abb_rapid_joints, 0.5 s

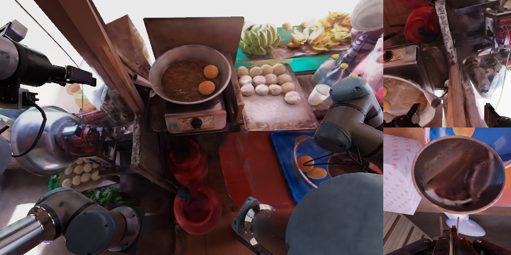R joints 58 -93 129 -137 -140 59, 322 -590 212, -31 -72 -62, 95 -19 -25, 5. L joints 71 -127 112 -103 -82 -16, 373 355 427, 50 -3 -87, 1 100 -3, 88. Camera 85 -12 759, 46 10 -88, 11 -99 -5
T_ROB_R: MoveAbsJ [58.0,-92.6,129.3,-137.5,-140.4,58.6], vmax, fine, tool0;
T_ROB_R: g_MoveTo 5.4;
T_ROB_L: MoveAbsJ [71.2,-126.8,111.6,-103.0,-82.3,-16.4], vmax, fine, tool0;
T_ROB_L: g_MoveTo 87.6;

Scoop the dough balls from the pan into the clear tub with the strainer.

T_ROB_R: MoveAbsJ [47.1,-99.5,119.5,-118.0,-116.9,49.6], vmax, fine, tool0;
T_ROB_R: g_MoveTo 0.0;
